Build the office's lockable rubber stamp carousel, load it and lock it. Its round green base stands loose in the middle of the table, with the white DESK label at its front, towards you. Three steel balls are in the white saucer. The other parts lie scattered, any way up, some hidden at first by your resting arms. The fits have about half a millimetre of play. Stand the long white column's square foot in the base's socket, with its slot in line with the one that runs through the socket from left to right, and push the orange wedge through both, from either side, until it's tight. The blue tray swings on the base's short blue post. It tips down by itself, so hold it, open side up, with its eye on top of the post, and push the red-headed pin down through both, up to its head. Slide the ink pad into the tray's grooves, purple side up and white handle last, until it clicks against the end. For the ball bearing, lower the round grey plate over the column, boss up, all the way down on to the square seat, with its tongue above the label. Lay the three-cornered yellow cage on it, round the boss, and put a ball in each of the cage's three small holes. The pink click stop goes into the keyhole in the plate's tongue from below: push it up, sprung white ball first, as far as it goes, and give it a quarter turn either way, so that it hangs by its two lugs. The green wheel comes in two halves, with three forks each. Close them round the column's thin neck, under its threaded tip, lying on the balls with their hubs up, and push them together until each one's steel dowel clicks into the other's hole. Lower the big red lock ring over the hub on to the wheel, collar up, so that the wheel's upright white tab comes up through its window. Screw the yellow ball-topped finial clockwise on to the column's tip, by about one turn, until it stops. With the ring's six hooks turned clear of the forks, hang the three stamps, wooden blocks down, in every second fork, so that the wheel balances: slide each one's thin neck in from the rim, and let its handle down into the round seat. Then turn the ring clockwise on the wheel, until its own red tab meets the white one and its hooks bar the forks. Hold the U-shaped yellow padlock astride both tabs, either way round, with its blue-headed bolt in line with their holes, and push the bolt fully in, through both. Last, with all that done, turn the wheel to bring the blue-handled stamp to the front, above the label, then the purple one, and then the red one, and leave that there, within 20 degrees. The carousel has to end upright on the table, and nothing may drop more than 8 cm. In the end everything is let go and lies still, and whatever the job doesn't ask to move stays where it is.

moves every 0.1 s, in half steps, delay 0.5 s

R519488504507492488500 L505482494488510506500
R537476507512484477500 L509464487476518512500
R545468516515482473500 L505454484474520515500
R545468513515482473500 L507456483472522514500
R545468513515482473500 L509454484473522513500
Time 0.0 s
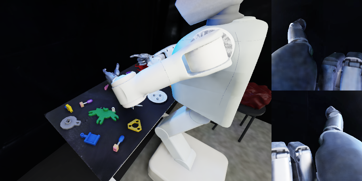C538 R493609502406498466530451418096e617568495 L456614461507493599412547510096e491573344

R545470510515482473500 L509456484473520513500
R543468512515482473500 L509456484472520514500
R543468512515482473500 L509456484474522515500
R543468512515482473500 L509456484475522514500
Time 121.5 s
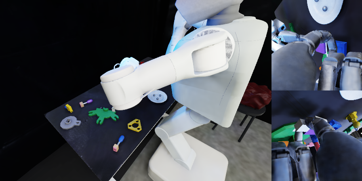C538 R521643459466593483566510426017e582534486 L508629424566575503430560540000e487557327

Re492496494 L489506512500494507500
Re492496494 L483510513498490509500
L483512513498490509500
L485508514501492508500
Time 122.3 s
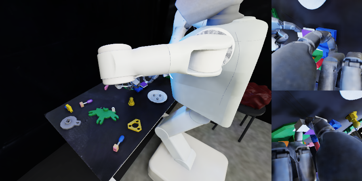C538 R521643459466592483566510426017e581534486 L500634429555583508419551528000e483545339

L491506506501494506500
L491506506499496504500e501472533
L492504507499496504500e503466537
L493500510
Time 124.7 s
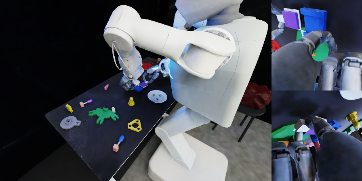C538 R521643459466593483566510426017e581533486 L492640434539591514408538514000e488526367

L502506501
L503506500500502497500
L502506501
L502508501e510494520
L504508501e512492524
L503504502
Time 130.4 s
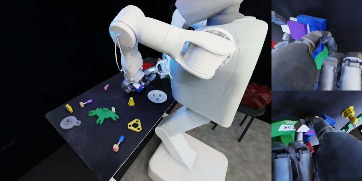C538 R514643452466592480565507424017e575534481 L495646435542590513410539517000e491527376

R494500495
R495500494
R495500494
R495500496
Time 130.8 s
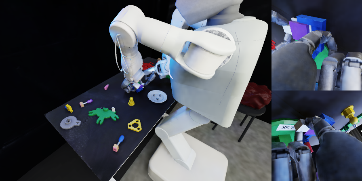C538 R513643451466592480565508424017e574534480 L495646435542590513410539517000e491527376

R495500496
R495500496
R495500494
R495500494
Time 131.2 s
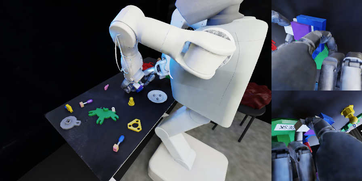C538 R512643450466592480565508424017e574534480 L495646435542590513410539517000e491527376

R494500495
R495500496
R496500495
R496500495
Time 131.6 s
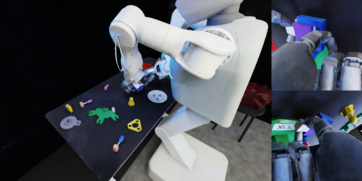C538 R511643449466592480565508424017e573534479 L495646435542590513410539517000e491527376

R495500496
R494500495
R495500494
R496500495
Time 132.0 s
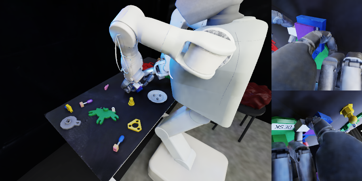C538 R510643448466592480565508424017e572535478 L495646435542590513410539517000e491527376

R495500494
R495500496
R497500498
R498500496
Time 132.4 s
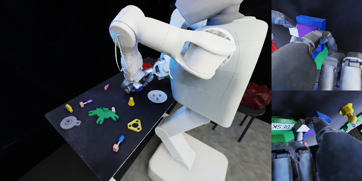C538 R509643447466592480565508424017e572535478 L495646435542590513410539517000e491527376

R498498496
R498498496
hold
hold
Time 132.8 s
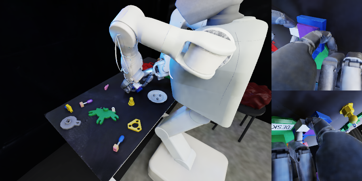C538 R508643447466592481564508424017e571535477 L495646435541590513410539517000e491527376

hold
R498498496500498500514
hold
R498498496499498502496
R500500500500500500488
R500500500500500500495
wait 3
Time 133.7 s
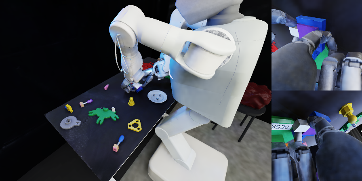C538 R508643447466592480565508424022e571535477 L495646435542590513410539517000e491527376

R500500500500500500512
R500500500500500500512
R500500500500500500506
hold
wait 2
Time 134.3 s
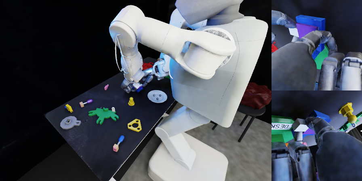C538 R508643447466592480565508424018e571535477 L495646435542590513410539517000e491527376

hold
R505488504500500500505 L495492489
R511474505500500500505 L490484480
R513462509 L480476473
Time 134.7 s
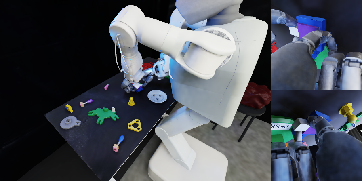C538 R508643447466592480565508424024e572535477 L495646435542590513410539517000e491526376

R513458512 L478474469
R508476509 L478478476503494502521
R502494504 L479482485504490505521
L479484485504490505512
Re493492490 L479484485502492504500
Re493492490 L478484486502492504500
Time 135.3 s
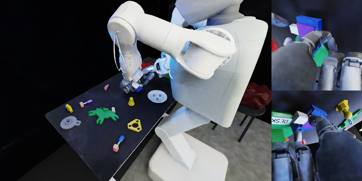C538 R510637447466592480565507425028e574530479 L493643431542590513410540517000e490523372

L486488492502494504500
L487490491502492504521
L481488489504490505521
L479486487504490505511
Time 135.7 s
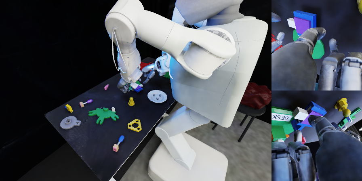C538 R511635448466592480565507425028e575527479 L489639427539591517408537513018e490520368

L481486489504492505500
L483488490504492505500
L484490491502492504500
L489492492502494501500
